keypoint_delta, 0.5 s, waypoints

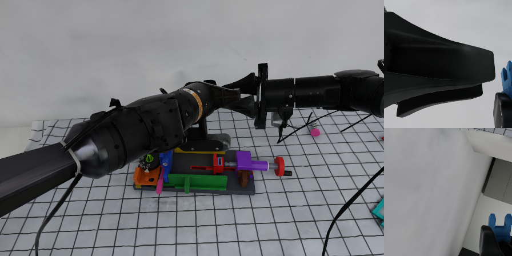R 63 320 391, -93 24 26, -18 30 -94, 30. L 27 303 391, 34 43 84, -94 25 25, 9. Camera 577, -3 72 69, 100 4 0

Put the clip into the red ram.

R521492493501499506499503498 L500500500509498498492502502
